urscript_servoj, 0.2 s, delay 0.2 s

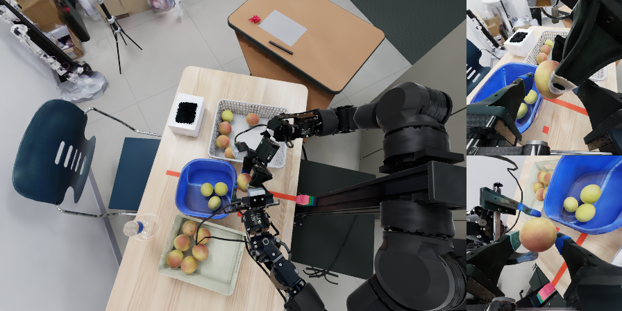R joints 12 21 -22 97 66 0 -59, 297 10 188, 32 78 -54, 38 -63 -68, 52. L joints -32 -47 62 93 -35 -23 -1, 297 9 194, 37 -85 -37, -93 -35 -11, 57. Camera 314 132 850, 6 -29 -95, -98 -20 0
servoj([0.2031, 0.3682, -0.3757, 1.6867, 1.1572, 0.0067, -1.0264]) # right
rq_move(114) # right
servoj([-0.5531, -0.8245, 1.0907, 1.6274, -0.6114, -0.4098, -0.0195]) # left
rq_move(101) # left

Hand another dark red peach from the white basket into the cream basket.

servoj([0.2032, 0.3718, -0.3745, 1.6896, 1.1585, 0.0038, -1.0263]) # right
rq_move(47) # right
servoj([-0.5574, -0.8197, 1.0912, 1.6205, -0.6098, -0.4116, -0.0179]) # left
rq_move(207) # left
